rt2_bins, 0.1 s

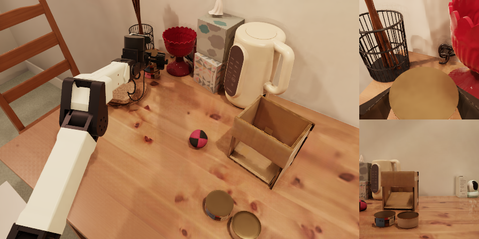R 692 275 87, 87 31 -38, 34 -94 0, 67. Camera 41 -284 622, 58 38 -72, 55 -83 0

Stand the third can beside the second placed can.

0 121 125 130 127 129 128 99
